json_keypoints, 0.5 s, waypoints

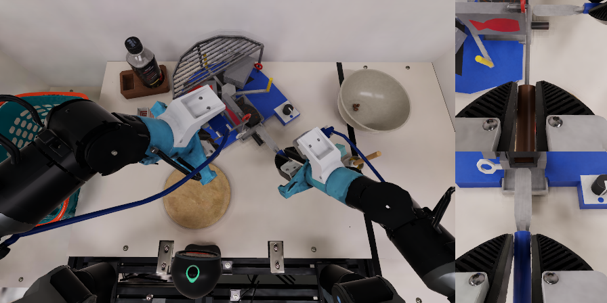R 289 -163 92, 54 38 -75, 59 -81 0, 16. L 292 17 174, 30 -40 -87, -81 -59 0, 15. Camera 145 -25 588, 30 0 -95, 1 -100 0
{"right": {"points": [224.3, -209.2, 181.9, 278.1, -148.8, 91.5, 298.9, -177.8, 91.7]}, "left": {"points": [256.9, 64.7, 277.9, 278.3, 6.4, 173.7, 306.6, 27.2, 173.8]}}

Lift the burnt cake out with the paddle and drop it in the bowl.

{"right": {"points": [234.7, -202.3, 183.6, 293.6, -147.9, 93.8, 305.4, -164.1, 94.0]}, "left": {"points": [256.8, 64.7, 277.9, 284.3, 10.9, 173.7, 300.5, 22.7, 173.8]}}
